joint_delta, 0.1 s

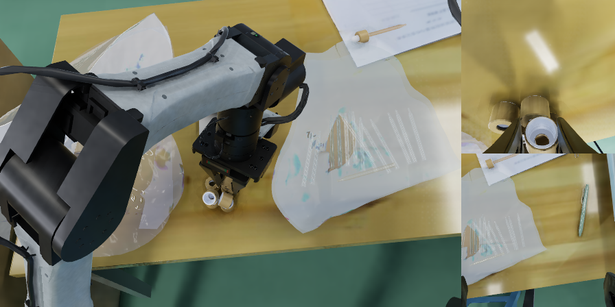R joints -12 77 98 -85 -5 -10, 272 -295 298, 44 0 -90, -1 -100 0, 98. L joints -40 117 83 -73 4 -13, 226 44 31, -27 13 -95, -45 -89 0, 26. Camera 0 1 700, 38 6 -92, 3 -100 -5

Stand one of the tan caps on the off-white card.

L499495499500498498488
